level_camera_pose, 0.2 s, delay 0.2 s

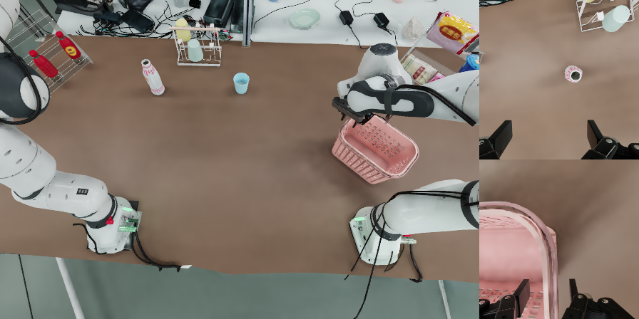R 452 893 548, 9 99 -9, -70 13 70, 50. L -476 593 808, -2 100 5, 98 3 -22, 87. Camera 1063, 0 92 39, 100 0 0
R613723387509599491430513570050 L381648452498600505598503478087

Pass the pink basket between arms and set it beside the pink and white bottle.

R613726387510599491430513570011
